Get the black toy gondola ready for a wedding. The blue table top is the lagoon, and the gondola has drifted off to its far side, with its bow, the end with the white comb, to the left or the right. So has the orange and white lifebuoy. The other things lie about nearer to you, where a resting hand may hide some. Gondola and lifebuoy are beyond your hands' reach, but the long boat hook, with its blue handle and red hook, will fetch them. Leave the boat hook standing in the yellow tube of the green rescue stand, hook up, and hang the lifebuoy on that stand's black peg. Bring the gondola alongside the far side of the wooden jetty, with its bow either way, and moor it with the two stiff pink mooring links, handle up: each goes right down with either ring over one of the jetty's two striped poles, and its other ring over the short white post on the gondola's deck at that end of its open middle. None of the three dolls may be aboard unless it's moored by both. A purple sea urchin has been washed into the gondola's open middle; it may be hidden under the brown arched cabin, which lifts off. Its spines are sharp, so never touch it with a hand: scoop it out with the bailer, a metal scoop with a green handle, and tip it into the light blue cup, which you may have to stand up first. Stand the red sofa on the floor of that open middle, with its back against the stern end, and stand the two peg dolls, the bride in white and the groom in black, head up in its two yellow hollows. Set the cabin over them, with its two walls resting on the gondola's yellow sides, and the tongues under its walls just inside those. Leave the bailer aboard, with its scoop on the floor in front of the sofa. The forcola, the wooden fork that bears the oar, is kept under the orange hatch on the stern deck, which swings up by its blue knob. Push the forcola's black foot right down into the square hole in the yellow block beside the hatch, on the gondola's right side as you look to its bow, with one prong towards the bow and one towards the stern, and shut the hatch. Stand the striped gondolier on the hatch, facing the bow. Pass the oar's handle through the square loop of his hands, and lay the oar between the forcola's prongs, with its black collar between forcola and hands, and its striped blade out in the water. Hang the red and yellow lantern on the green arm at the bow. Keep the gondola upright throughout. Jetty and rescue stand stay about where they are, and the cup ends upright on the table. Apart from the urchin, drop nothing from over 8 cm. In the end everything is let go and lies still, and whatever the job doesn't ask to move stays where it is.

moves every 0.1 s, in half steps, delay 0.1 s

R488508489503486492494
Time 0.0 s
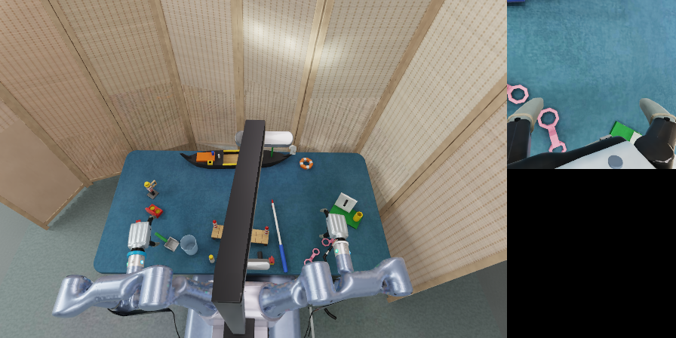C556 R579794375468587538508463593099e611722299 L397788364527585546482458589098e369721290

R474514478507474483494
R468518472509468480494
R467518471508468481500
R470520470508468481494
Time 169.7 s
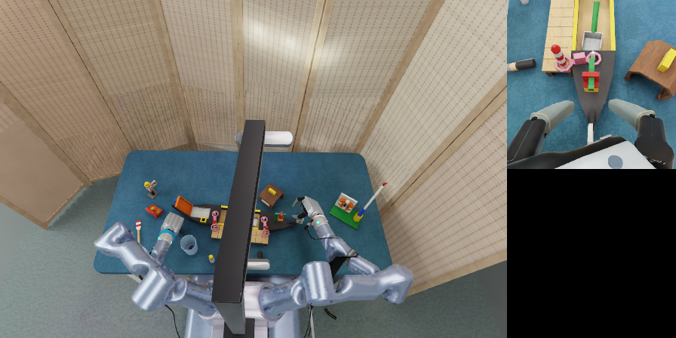C556 R548787387435576505510502599035e610726295 L409827380486599504525500597025e386728336

L499500497500500500505
hold
hold
hold
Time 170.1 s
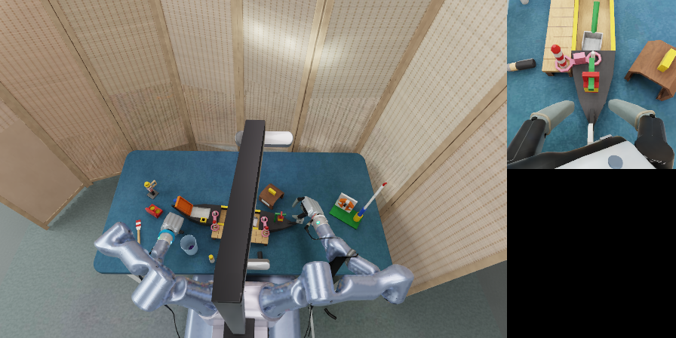C556 R548787387435576505510502599035e610726295 L409827380486599504525500597034e386728336

L501492498
L501480498
L501470503
L501466503
L501466503
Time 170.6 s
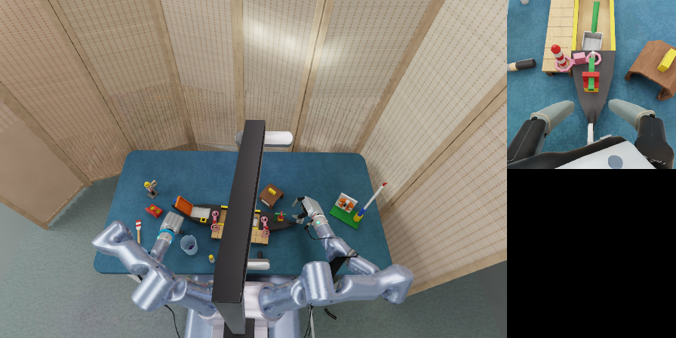C556 R548787387435576505510502599035e610726295 L409823379486599504526500597034e386725336

L501468503
L499478504501500498500
L498486503501500496500
L499490502497500493500
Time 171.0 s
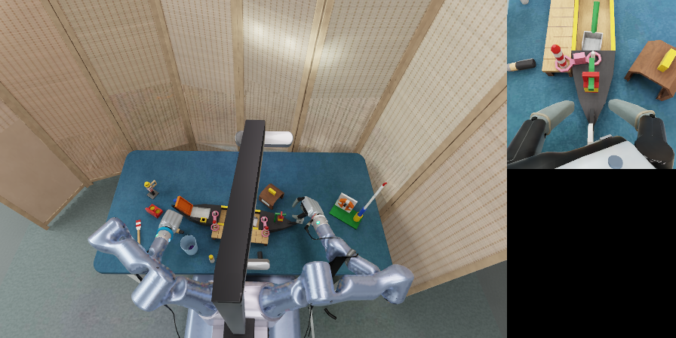C556 R548787387435576505510502599036e610726295 L409818379487599504525499597034e385720336

L498494499496500492500
L497494501497500491500
L496494502496502488500
L490496501496502485500
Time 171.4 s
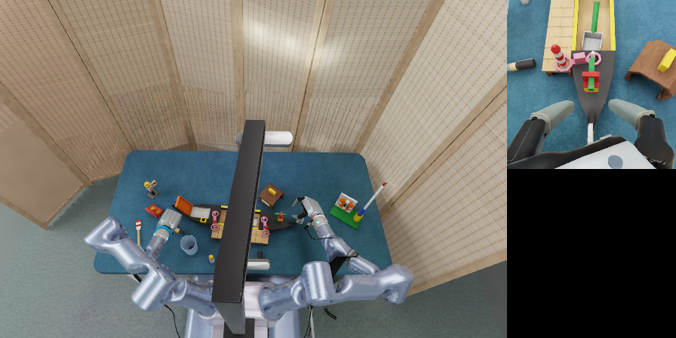C556 R548787387435576505510502599036e610726295 L410816379495600501525500597034e383716335

L489498502496500485500
L488498499495500482500
L490498501495502479500
L486500503495502479500
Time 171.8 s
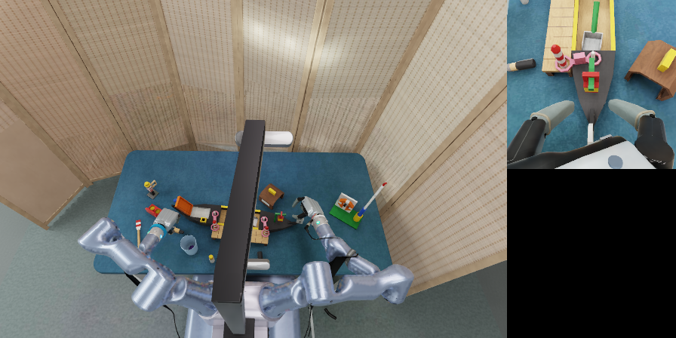C556 R548787387435576505510502599036e610726295 L409816379509600498525500597034e381713333

L486502503493502478500
L486502500492502476500
L486502500492504473500
L484504499491504470500
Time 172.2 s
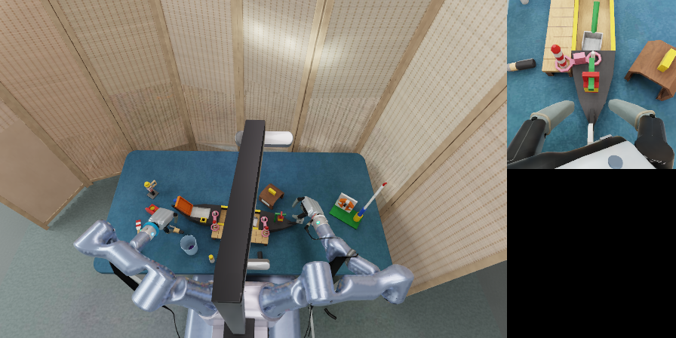C556 R548787387435576505510502599036e610726295 L407815380529595493525500597034e380712330

L486508500491504467500
L488508499492504473500
L491508499495504479500
L494506498496502481500
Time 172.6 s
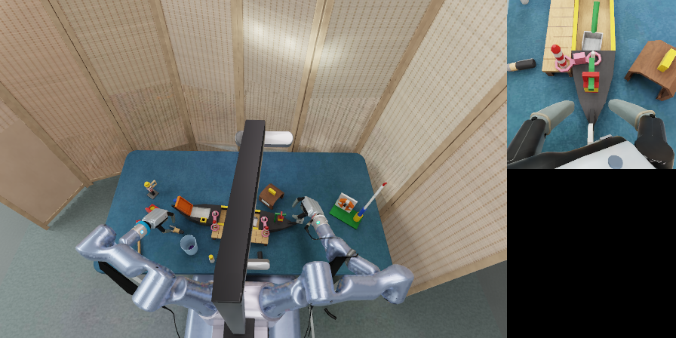C556 R548787387435576505510502599036e610726295 L405816380550586486526501597034e379718329

L494506498496502481500
L497504498498502489500
hold
hold
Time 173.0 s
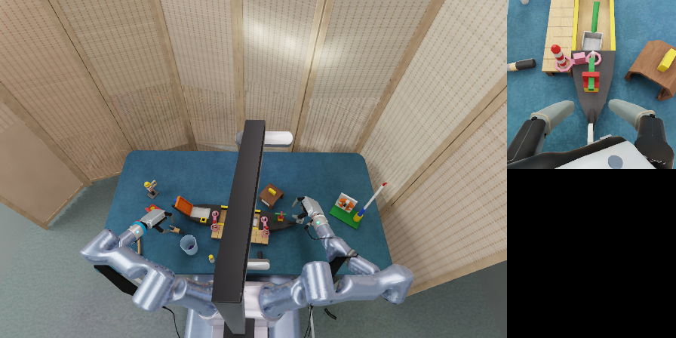C556 R548787387435576505510502599036e610726295 L404817380558580484527500596034e379725328

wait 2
L509514501500506500500
L516526501500512500500
L524544497500510500500
L522552496
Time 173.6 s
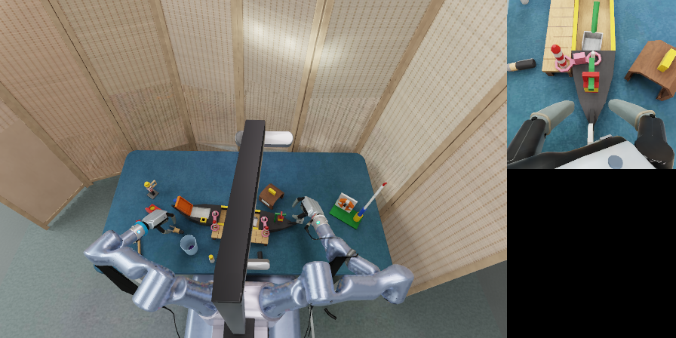C556 R548787387435576505510502599036e610726295 L406820380558580481531500595034e381729328

L517546492
L512534496
L504518501500500500496
L502506501
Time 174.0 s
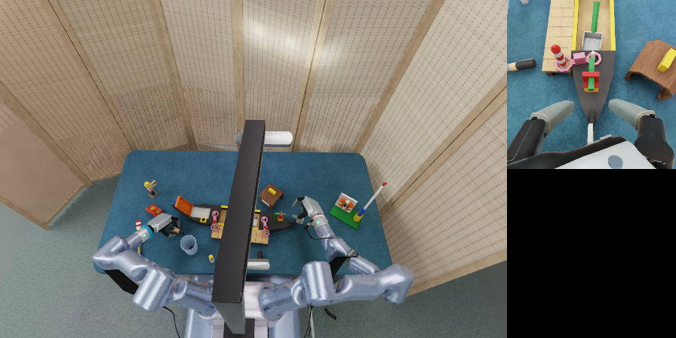C556 R548787387435576505510502599036e610726295 L409828379557579480532500595034e383737327

hold
hold
hold
hold
L500500500500500500467
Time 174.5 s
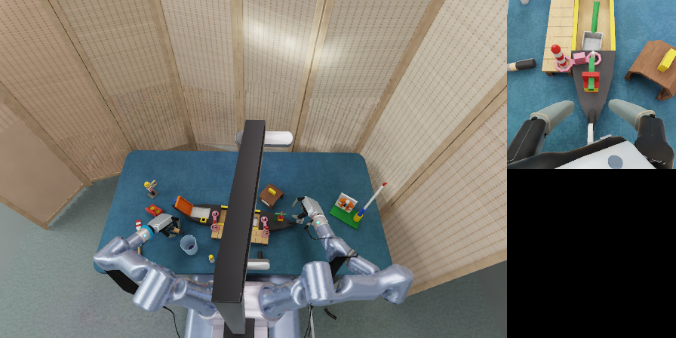C556 R548787387435576505510502599036e610726295 L409829379557579480532500595034e384738327

L499500502500500500467
L499500502500500500487
L500500500500500500487
L500500500500500500487
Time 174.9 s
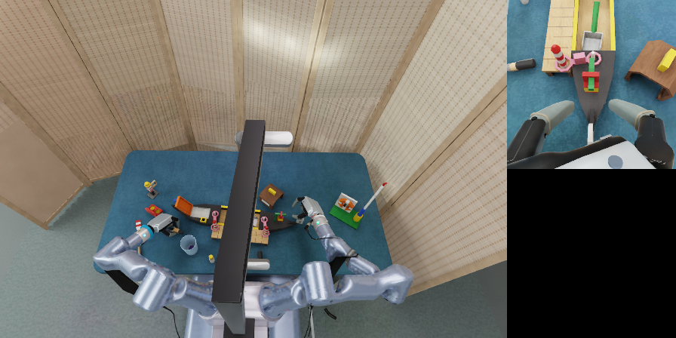C556 R548787387435576505510502599036e610726295 L409829379557579480532500595017e384737327

L500486500
L500470500
L499450504
L498438506
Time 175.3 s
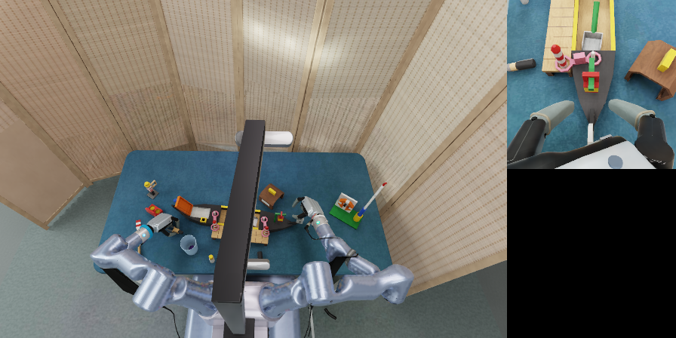C556 R548787387435576505510502599036e610726295 L409825378557579480533500594017e382734328

L497458508
L498484506
hold
hold
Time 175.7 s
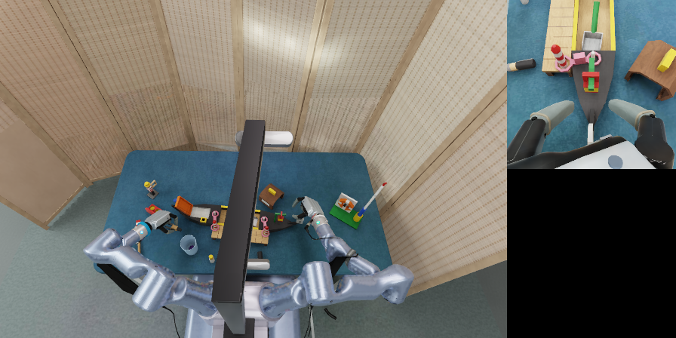C556 R548787387435576505510502599036e610726295 L409819379557579480532500595017e381726329

hold
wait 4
L507494500508506506490
L513490499518512512490
L520484499522514510490
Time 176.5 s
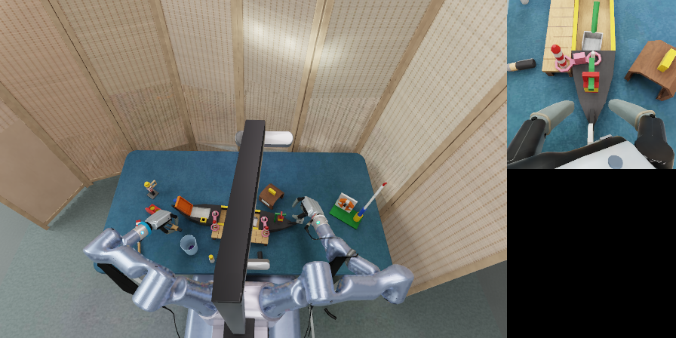C556 R548787387435576505510502599036e610726295 L410818379553583482536497593017e381726329

L518484498522514510490
L518486495521514512490
L519486493521514512490
L521486495522514510490
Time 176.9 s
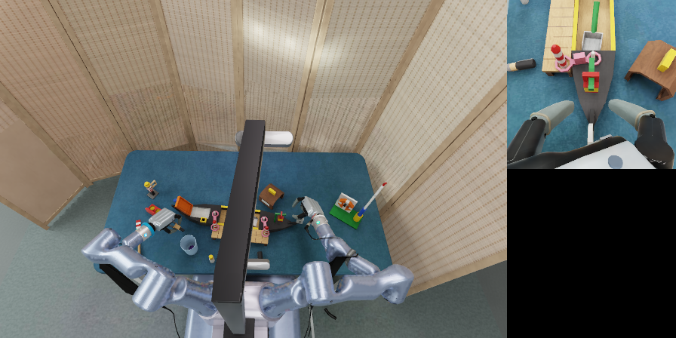C556 R548787387435576505510502599036e610726295 L413816379544590491546486588017e380724329

L519488496520514509490
L519488496521514512490
L522488493521514512490
L520486492519514511490
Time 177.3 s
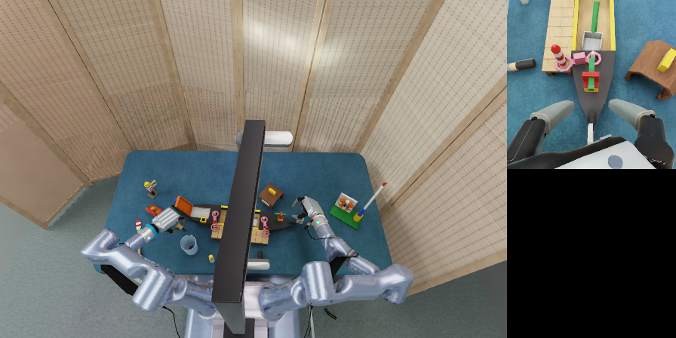C556 R548787387435576505510502599036e610726295 L416813378534594502556478579017e380724328

L518486495521514512490
L519486496521516512490
L521488495521516512490
L521488495521516512490
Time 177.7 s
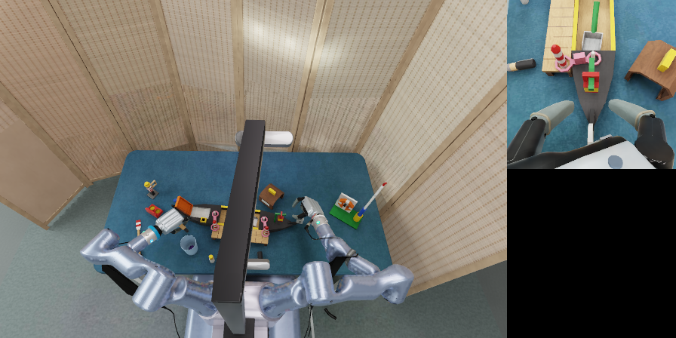C556 R548787387435576505510502599036e610726295 L420811377526596513567472569017e379724328

L521486495522514510490
L523486494525516512490
L526486493526518515490
L528486495524520514490
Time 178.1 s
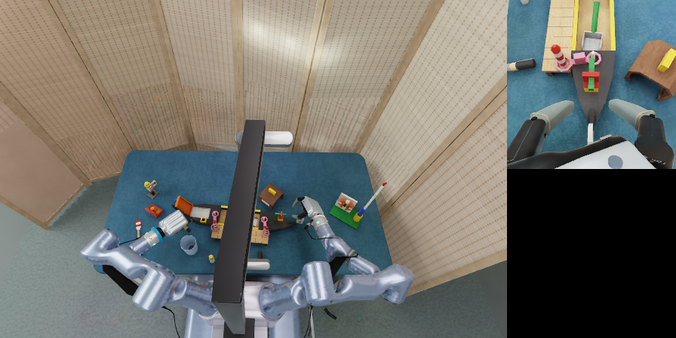C556 R548787387435576505510502599036e610726295 L423808377518594528577469556017e380724328

L527486496527520513490
L524488500527520513490
L524490500524520514490
L522490503526518515490
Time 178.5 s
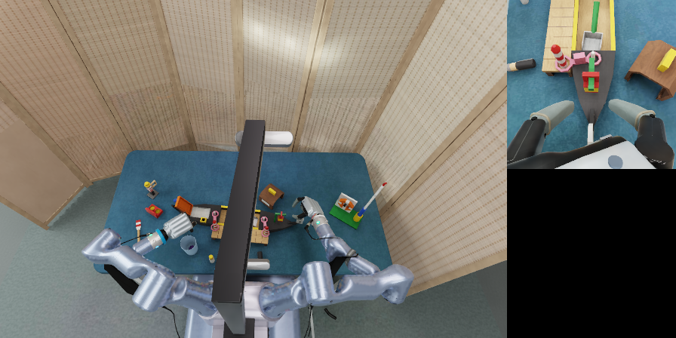C556 R548787387435576505510502599036e610726295 L428806377512589544587469538017e380725329

L523492501524518514490
L522494503523518513490
L523494506523516513490
L522496507523516513490
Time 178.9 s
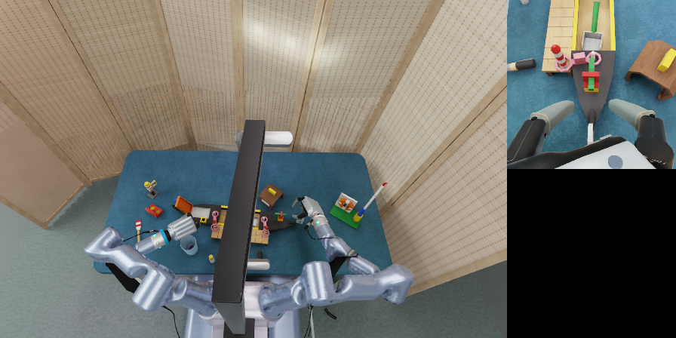C556 R548787387435576505510502599036e610726295 L432804378509581558594474522017e381726330

L522498507521516512490
L519500511520516513490
L519500511520514513490
L517502514521514512490
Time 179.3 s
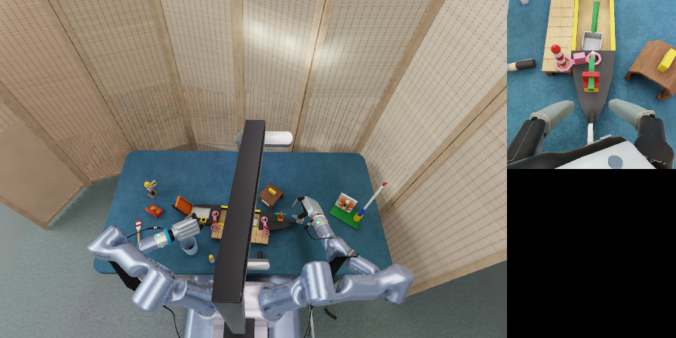C556 R548787387435576505510502599036e610726295 L435804380508572569598481508017e383727332

L517504514519514511490
L518504517518514509490
L518506517517512511490
L515506517517512511490
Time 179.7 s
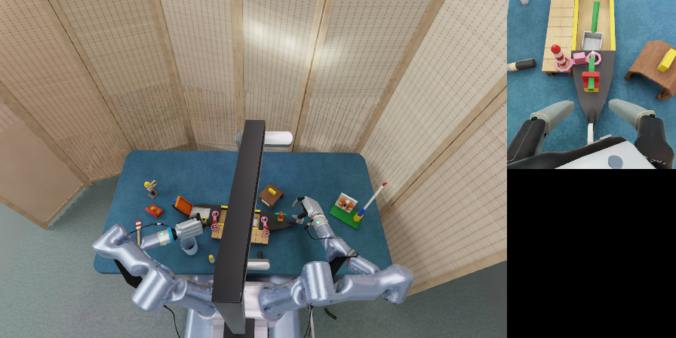C556 R548787387435576505510502599036e610726295 L438804383509562578599488497017e385729334

L514508514513510509490
L511506512509508504490
L509506508506506502490
L508504510508506503490
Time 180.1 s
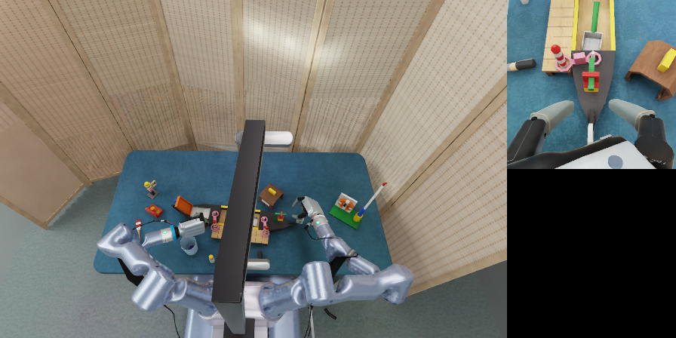C556 R548787387435576505510502599036e610726295 L440806386511556582599494491017e388731336

L509504508507506504490
L509504511507506504490
L508506510507506504490
L506504506505504503490
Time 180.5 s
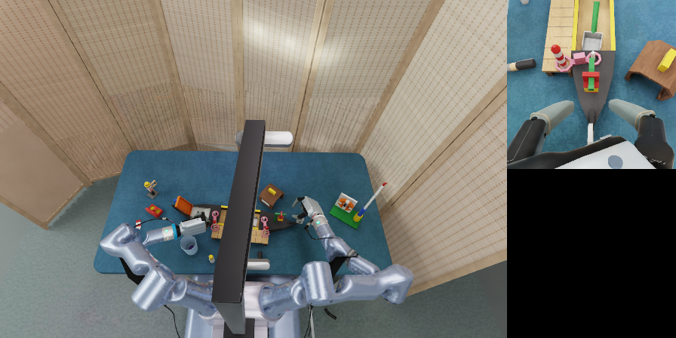C556 R548787387435576505510502599036e610726295 L441806389512553584599498487017e389732337

L504502501
hold
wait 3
L502502501
L501502503498500499490
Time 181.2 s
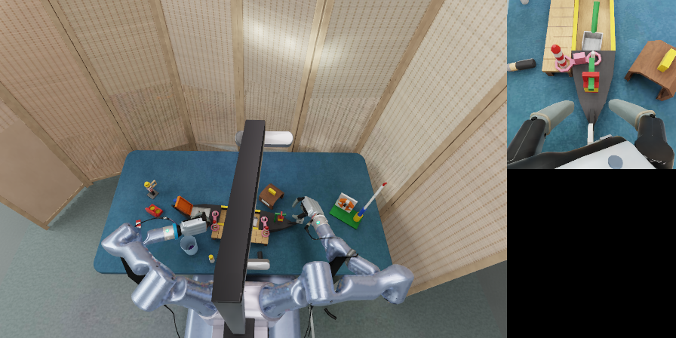C556 R548787387435576505510502599036e610726295 L442807389513551585599499486017e390733337

L501504503496500499490
L499504504
L501506503
L500510500498500499490
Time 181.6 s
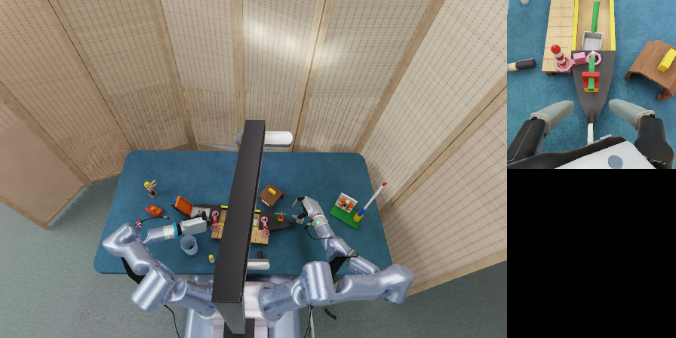C556 R548787387435576505510502599036e610726295 L442808390513553584599499486017e390734337

L498512499
L498514499
L499510497
L499512497
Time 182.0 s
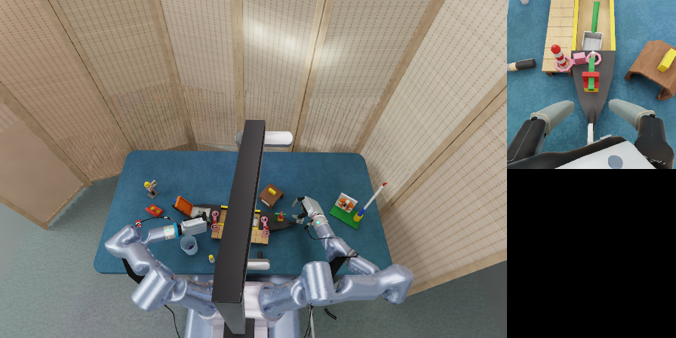C556 R548787387435576505510502599036e610726295 L442810390513553584599498486017e391736337

L498514499
L498514499
L498510499
L497508498
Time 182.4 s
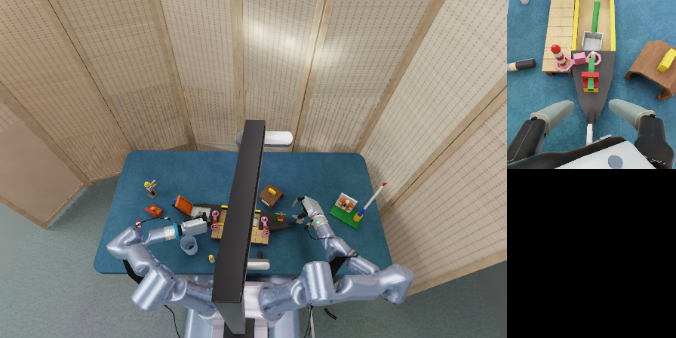C556 R548787387435576505510502599036e610726295 L442811390513553584599498485017e392739336

hold
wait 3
L499502497499500502518
L498502499499500502518
L500502500500500500514
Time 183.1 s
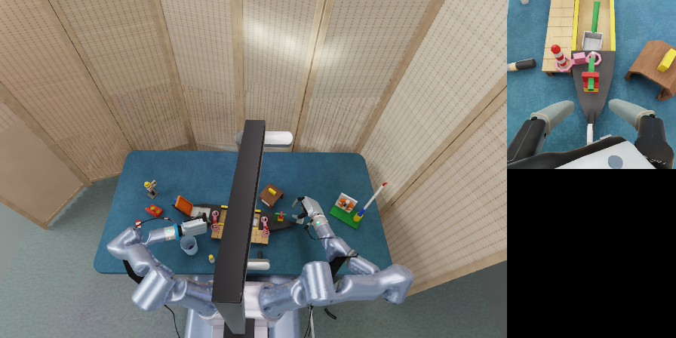C556 R548787387435576505510502599036e610726295 L442812390513553584599498486021e392739336

L502498501500500500505
hold
hold
hold
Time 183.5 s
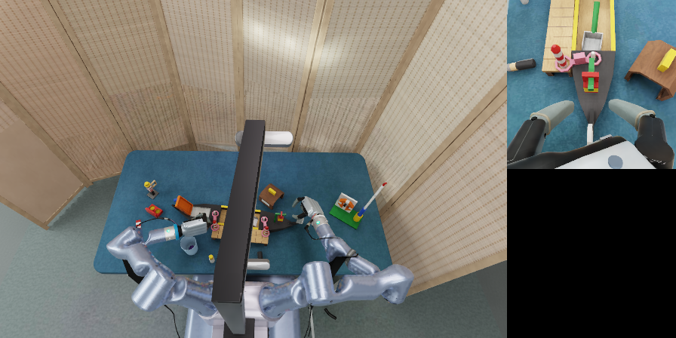C556 R548787387435576505510502599036e610726295 L442812390513554583599498486026e392738336

L502500501490500501500
L500502500479500503500
L498502503478500504500
L498504503478500504500
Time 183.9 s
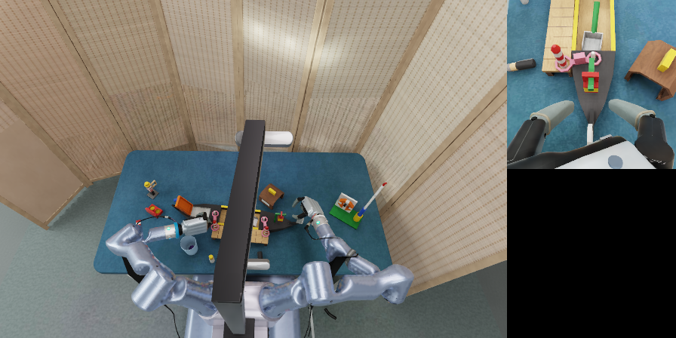C556 R548787387435576505510502599036e610726295 L442812390512562578599498486026e392735338

L499504502489500502500
hold
hold
hold
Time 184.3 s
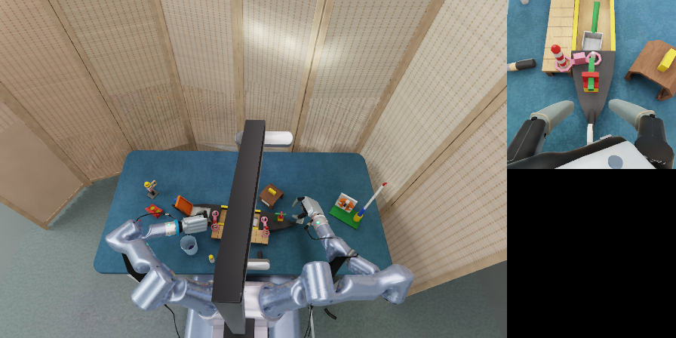C556 R548787387435576505510502599036e610726295 L442813390511567573599498486026e393732340

hold
L500500500500500500506
L500500500500502500506
L500500500500502500505
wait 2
